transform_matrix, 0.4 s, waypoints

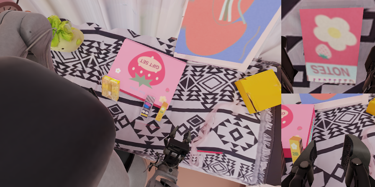R 297 -221 185, 97 14 -18, 14 -99 0, 37. L 175 171 21, 37 -17 -91, -43 -90 -1, 102. Camera 182 -94 1009, 18 10 -98, 52 -86 1
right matrix: 0.174 0.141 0.975 0.297 0.021 -0.990 0.140 -0.221 0.985 -0.004 -0.175 0.185; gripper: 0.037
left matrix: 0.822 -0.430 0.374 0.175 -0.395 -0.903 -0.171 0.171 0.411 -0.007 -0.912 0.021; gripper: 0.102

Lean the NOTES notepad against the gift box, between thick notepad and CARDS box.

right matrix: 0.175 0.140 0.975 0.297 0.021 -0.990 0.138 -0.221 0.984 -0.004 -0.176 0.185; gripper: 0.038
left matrix: 0.823 -0.431 0.369 0.173 -0.394 -0.902 -0.175 0.169 0.409 -0.001 -0.913 0.003
